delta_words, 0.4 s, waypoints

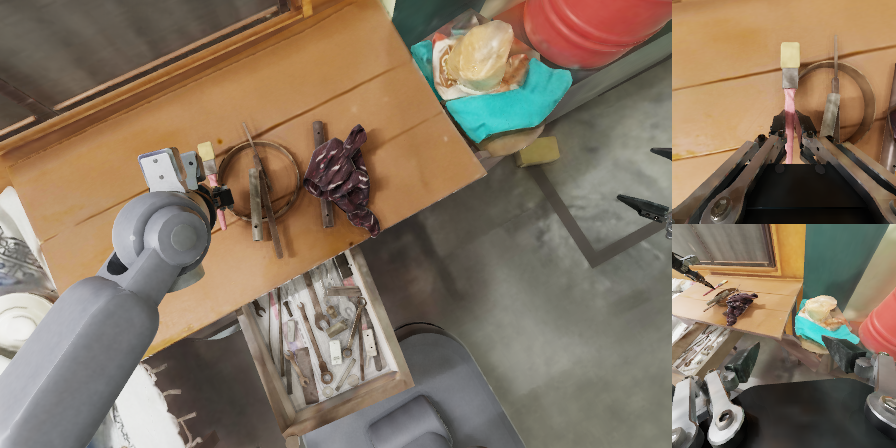R 427 536 163, -62 60 51, 65 1 76, 88. L -218 689 175, -11 91 40, 97 1 26, 14. Camera 751, 0 99 17, 100 0 0

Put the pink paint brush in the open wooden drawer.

L right 51 up 23 near 99 tipnear 1 cw 1 close 14
